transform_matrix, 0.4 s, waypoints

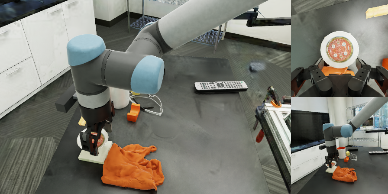R 628 -6 60, 0 0 -100, -26 -97 0, 77. Camera 487 404 577, 4 -76 -65, -100 -6 1
matrix: 0.966 -0.259 -0.003 0.628 -0.259 -0.966 0.002 -0.006 -0.003 -0.001 -1.000 0.060; gripper: 0.077

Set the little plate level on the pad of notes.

matrix: 0.967 -0.253 -0.001 0.630 -0.253 -0.967 0.002 -0.004 -0.002 -0.001 -1.000 0.052; gripper: 0.068
